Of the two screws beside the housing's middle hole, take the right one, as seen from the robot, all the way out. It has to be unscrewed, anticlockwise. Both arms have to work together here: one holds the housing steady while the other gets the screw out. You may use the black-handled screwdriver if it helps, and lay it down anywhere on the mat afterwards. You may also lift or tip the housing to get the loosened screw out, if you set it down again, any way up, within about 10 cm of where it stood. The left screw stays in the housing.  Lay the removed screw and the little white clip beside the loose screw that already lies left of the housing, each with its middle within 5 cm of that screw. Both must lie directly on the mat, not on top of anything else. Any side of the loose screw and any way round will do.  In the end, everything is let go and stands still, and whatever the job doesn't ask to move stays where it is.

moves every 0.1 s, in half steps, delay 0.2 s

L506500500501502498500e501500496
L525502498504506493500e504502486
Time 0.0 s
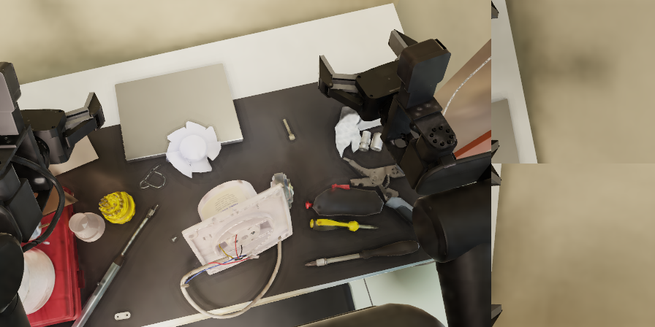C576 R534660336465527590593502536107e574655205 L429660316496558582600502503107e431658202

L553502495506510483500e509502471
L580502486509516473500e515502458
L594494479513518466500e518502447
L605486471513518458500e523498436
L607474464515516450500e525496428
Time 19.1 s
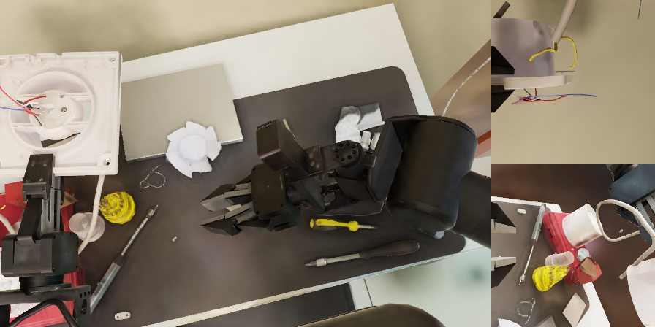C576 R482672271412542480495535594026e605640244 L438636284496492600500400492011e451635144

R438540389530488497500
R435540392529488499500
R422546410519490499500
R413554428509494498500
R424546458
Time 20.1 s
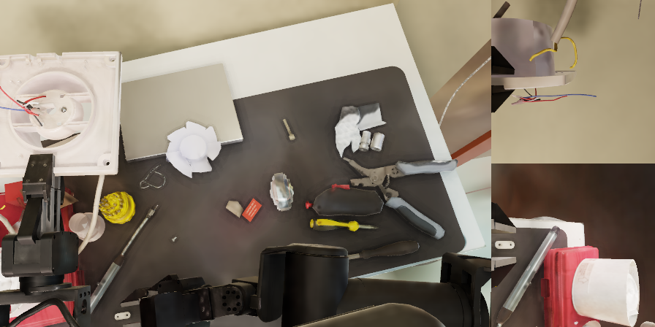C576 R450694236416552486484500599026e581655235 L438636284496492600500400492011e451635144

hold
hold
R494502500
R490506499
R488506497
R488506497500498500495
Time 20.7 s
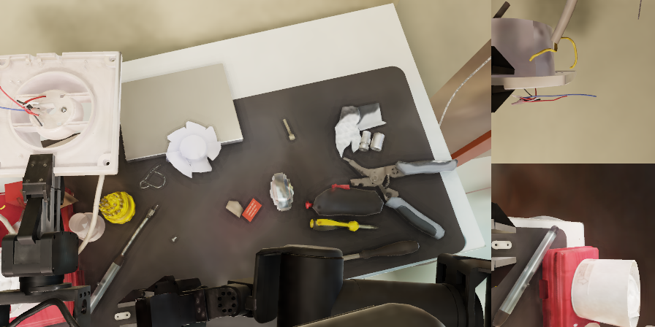C576 R449695236415552487485500599026e580655235 L438636284496492600500400492011e451635144

R486506496500498500495
R488504499
R488504497
R488506497
R488506497
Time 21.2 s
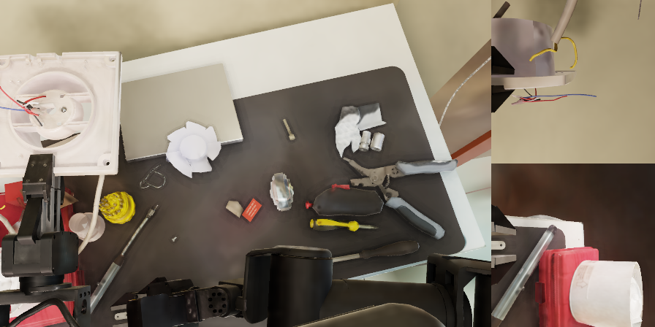C576 R446696235416552486484500599021e577656235 L438636284496492600500400492011e451635144

R494506500
R498504501
R500506500
R500506500
R501506498
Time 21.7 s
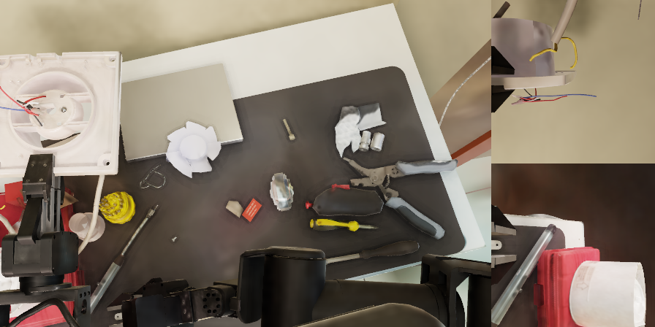C576 R444698235416552486484500599021e575656235 L438636284496492600500400492011e451635144

R501506498
R501506498
R500508500
R500500500
R500500500
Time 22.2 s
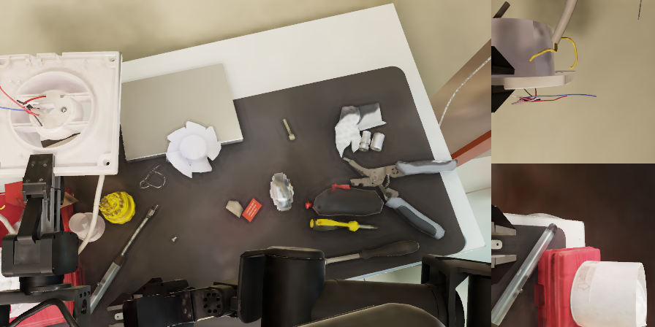C576 R444698235415551486484500599021e575656235 L438636284496492600500400492011e451635144

hold
hold
R500500500499500502479
R500500500499500502479
R502502501500500500489
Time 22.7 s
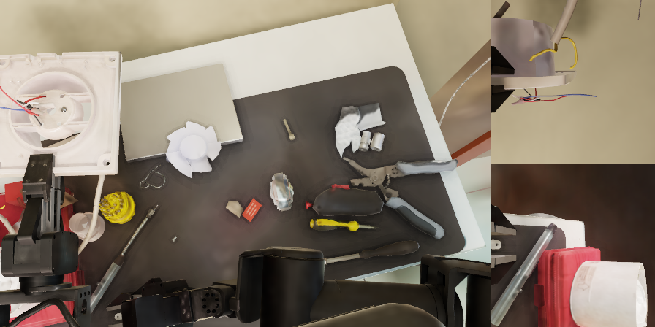C576 R444698235415552486484500599021e575656235 L438636284496492600500400492011e451635144

R502502501500500500493
R502502501500500500493
R502502501500500500493
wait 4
R514482510
R527462522
R533464542501504502493
R533476556501506502493
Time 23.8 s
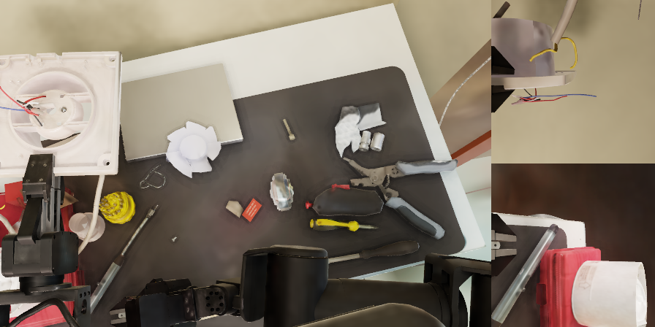C576 R445698235416552485483501599008e576656235 L438636284496492600500400492011e451635144

R538490560500506500493
R536488559501506502493
R521490537
R517494531502504501493
R519492532
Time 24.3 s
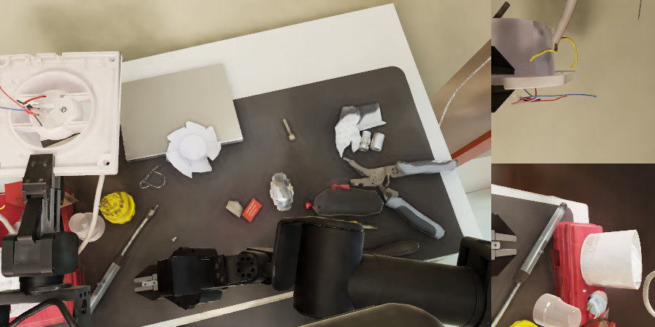C576 R456694248415552489488500599008e585653238 L438636284496492600500400492011e451635144

R521494537501504502493
R510492523
R505502514
R506508510
R507512512
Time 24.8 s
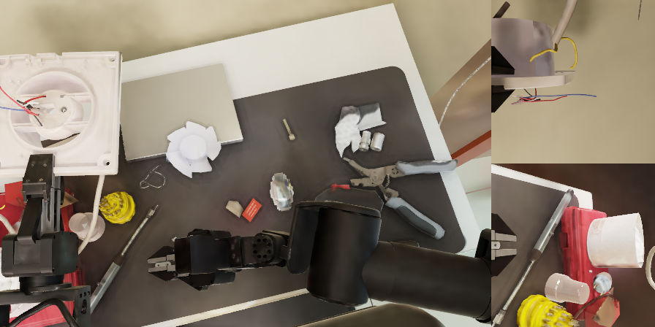C576 R460694255415551492490500600008e589651239 L438636284496492600500400492011e451635144

R504508509
R502508509
R504506509
R504506509
R502504509
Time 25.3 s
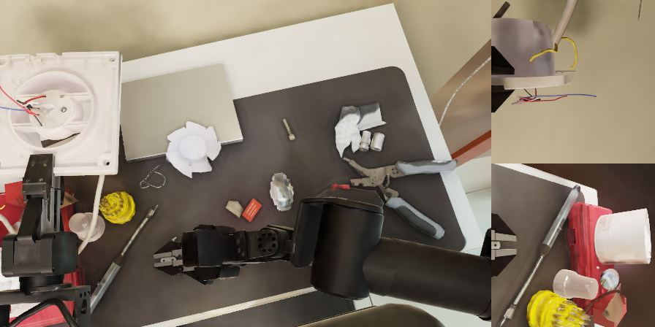C576 R462697257415551492490500600008e590650240 L438636284496492600500400492011e451635144

R498500506500502500514
R499498504500502500511
R498496501500500500508
R498496501
R498496501
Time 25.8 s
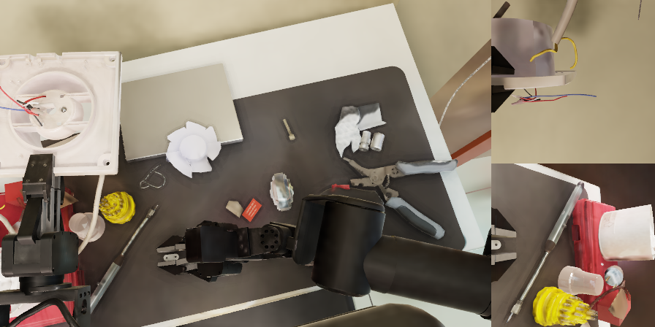C576 R463698258415551492491500600017e591650240 L438636284496492600500400492011e451635144

R498496501
R498496501
R498498501
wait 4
R507474498
R516450496
R551428495
R584422493502500499500
R613448496502498494506
R623470497502498492506
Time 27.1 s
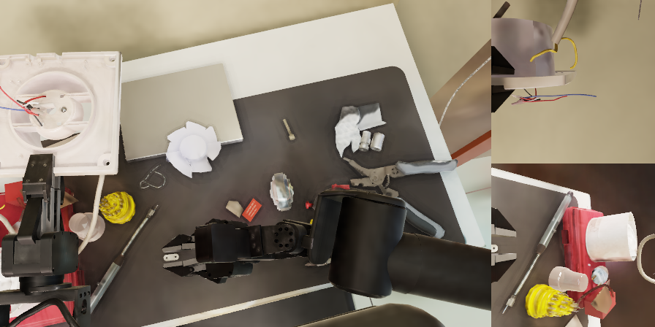C576 R469687257415551492490500600018e598645240 L438636284496492600500400492011e451635144

R632486499503498490509
R632484499503498490506
R632490499501498490507
R632494499501496490505
R635512504501496488500
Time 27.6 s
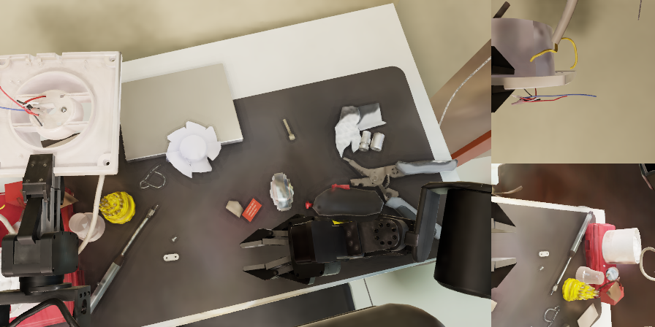C576 R500679257418556491489499599028e623621239 L438636284496492600500400492011e451635144

R636526509501498488500
R636534509499498489500
R635534506499498489500
R637536507499498489500
R637534507501498490500
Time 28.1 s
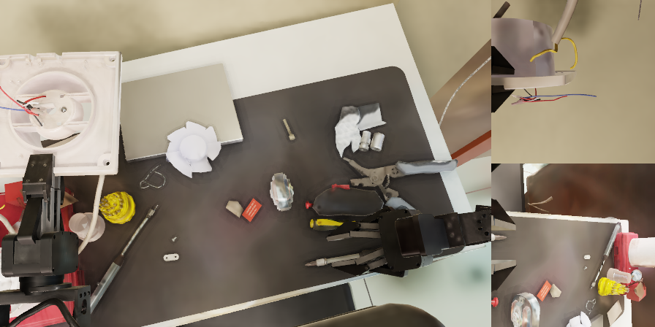C576 R532682259422561489485499599032e633590242 L438636284496492600500400492011e451635144

R611530504501498490500e494462515
R584522501498500491500e495476513
R550512499
R533510498
R515504498
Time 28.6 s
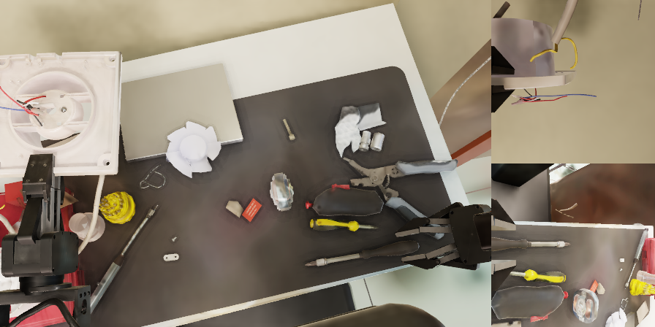C576 R558687261425566488484499599032e632579244 L438636284496492600500400492011e451635144

R507504496
R503502495
R503502497
hold
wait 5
R492516500
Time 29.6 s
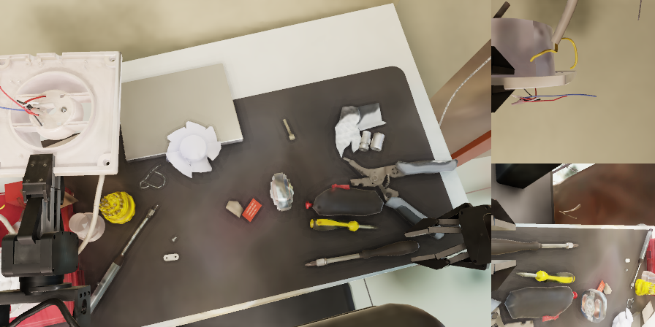C576 R561688261426566488484500599032e632579244 L438636284496492600500400492011e451635144

R486528498
R481528501
R489516503
R493512504
R495514503
R495516503
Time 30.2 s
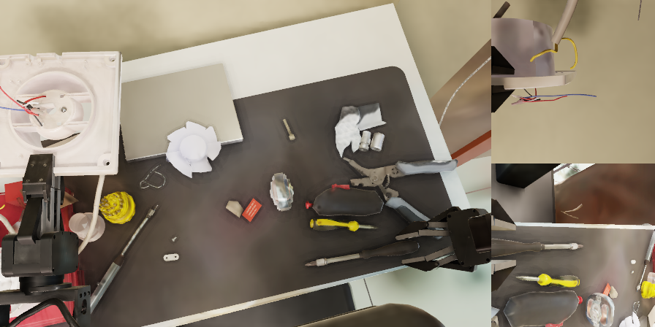C576 R559694261426566488484501599032e633585242 L438636284496492600500400492011e451635144

R495516503
R495514503502498501500
R495512505
R496510507
R497506505500502500468
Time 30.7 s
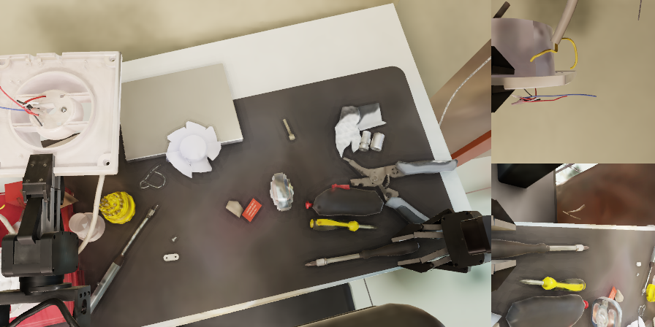C576 R558698260426567487483500599032e633590241 L438636284496492600500400492011e451635144

R497502503500502500468
R497498503502500501480
R497498503502500501481
R497498503500500500481
R497498503
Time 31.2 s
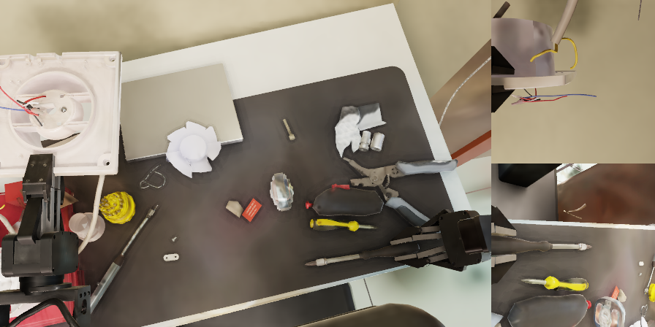C576 R558699261427567487483500599020e633591240 L438636284496492600500400492011e451635144

R497500503
hold
hold
hold
hold
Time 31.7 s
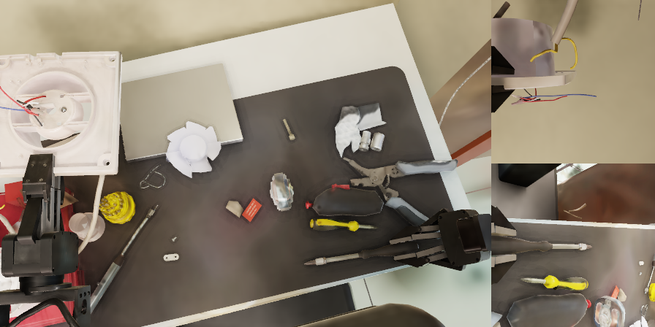C576 R558699261427567487483500599020e633591240 L438636284496492600500400492011e451635144

L500500500499500504491e500500500
L500502500499498510491e500500500
L498504501499498520491e499502502
L498506501499498529491e499502502
L498506501499496537491e499502502
L496506501498494541491e499502502
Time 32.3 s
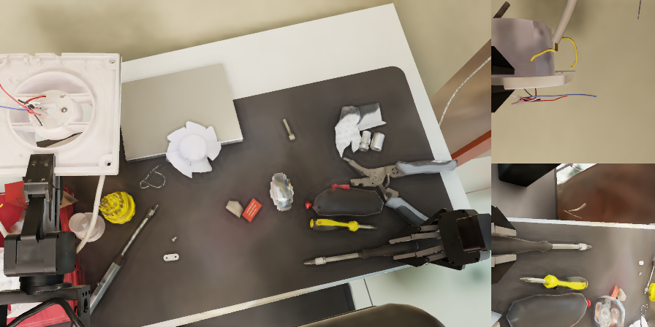C576 R558699261427567487483500599020e633591240 L437636284496492600511401492011e451635144

L497504503497494545491e499504502
L497502503498496547491e499504504
L499502502498496547491e499504504
L499502502498496547491e499502502
L501502502499498543491e499504504
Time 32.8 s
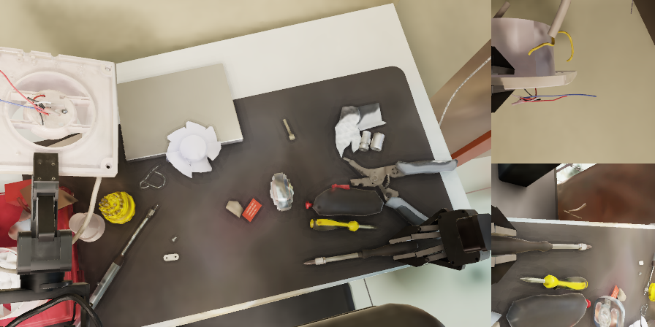C576 R558699261427567487483500599020e633591240 L437637285496492600550413495011e451636145

L501500502499498537491e499504504
L499500502498498531491e499502502
L499500502500498525491e499502502
L500500500500498515491e499502502
Le500500500
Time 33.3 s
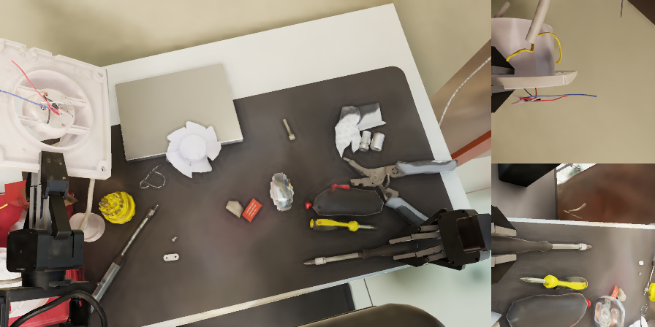C576 R558699261427567487483500599020e633591240 L438637285497492600576435497011e451636145

hold
hold
hold
hold
R496454499
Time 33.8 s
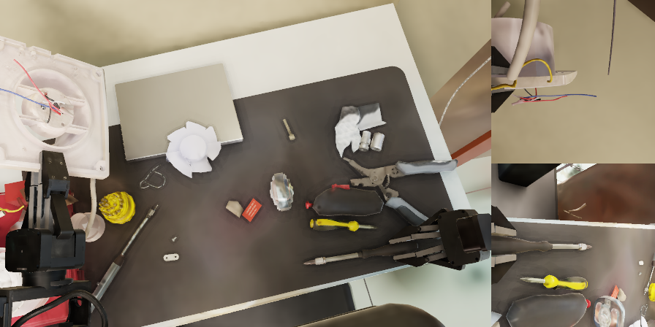C576 R558699261427567487483500599020e633591240 L438637285497491600579438497011e451636145

R494408500
R472402513501498498490
R450420526501498496490
R437442537505498497490
R440462538505496497490
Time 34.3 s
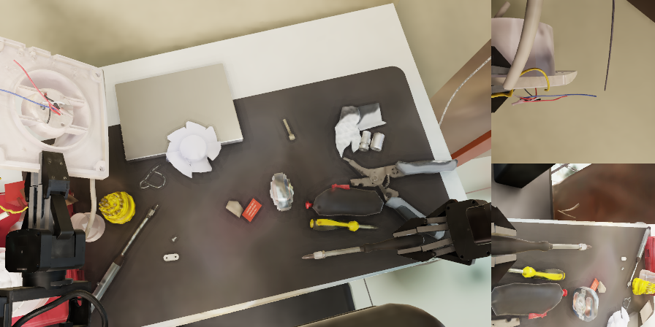C576 R556686262427567488484501599020e632577245 L438637285496492600579439498011e451636145

R439470538503498497490
R460480525
R459478524502498501490
R452480533501498496490
R436468541
